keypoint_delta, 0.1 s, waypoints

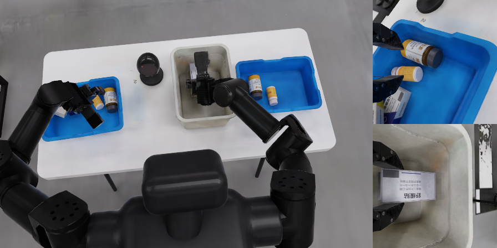R 29 1207 640, -7 81 58, 99 1 10, 61. L -385 1213 577, 9 90 42, -80 31 -51, 49. Camera 1296, -2 94 35, 100 2 0

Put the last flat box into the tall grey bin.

R500522496543502503461500495 L497507508483497495477511493
